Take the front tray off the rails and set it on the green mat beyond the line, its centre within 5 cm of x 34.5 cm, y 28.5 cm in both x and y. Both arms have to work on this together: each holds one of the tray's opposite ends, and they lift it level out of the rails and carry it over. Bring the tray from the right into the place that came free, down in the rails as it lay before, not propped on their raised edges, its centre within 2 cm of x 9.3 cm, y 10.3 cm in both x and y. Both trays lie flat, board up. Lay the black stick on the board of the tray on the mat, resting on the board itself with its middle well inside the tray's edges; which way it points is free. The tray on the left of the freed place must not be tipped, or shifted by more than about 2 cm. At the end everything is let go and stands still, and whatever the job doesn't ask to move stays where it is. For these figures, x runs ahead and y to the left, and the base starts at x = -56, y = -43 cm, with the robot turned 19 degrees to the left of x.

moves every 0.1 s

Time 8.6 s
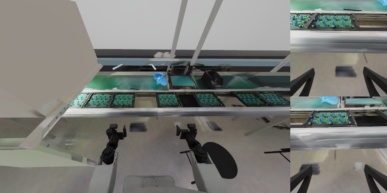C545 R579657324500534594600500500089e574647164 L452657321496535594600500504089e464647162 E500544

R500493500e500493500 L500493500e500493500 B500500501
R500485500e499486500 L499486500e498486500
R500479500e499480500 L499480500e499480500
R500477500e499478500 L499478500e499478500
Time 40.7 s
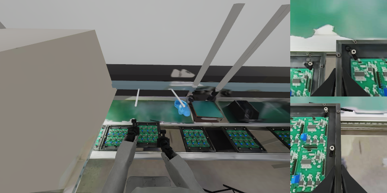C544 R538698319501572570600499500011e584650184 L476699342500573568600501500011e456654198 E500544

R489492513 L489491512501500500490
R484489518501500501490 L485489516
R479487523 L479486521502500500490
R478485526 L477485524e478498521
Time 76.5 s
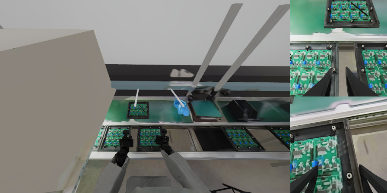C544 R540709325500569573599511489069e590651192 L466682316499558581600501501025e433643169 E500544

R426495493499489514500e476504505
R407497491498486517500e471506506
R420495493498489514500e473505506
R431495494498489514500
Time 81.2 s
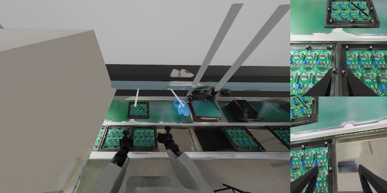C544 R538684321490569572598519495069e591649184 L466682316499558581600501500025e433643169 E500544

hold
hold
hold
hold
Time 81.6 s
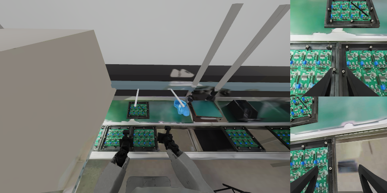C544 R538684321490569572598519495069e591649184 L466682316499558581600501500025e433643169 E500544

hold
hold
hold
hold
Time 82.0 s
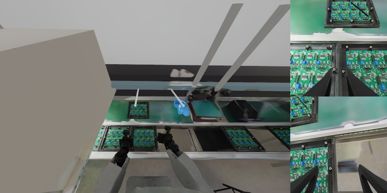C544 R538684321490569572598519495069e591649184 L466682316499558581600501500025e433643169 E500544

done
